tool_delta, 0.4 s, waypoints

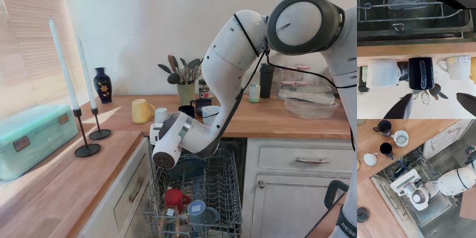R -18 361 850, 15 4 99, -99 -4 15, 82. Camera 446, -2 38 92, 100 6 0

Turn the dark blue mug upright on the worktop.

R491487493503503498501
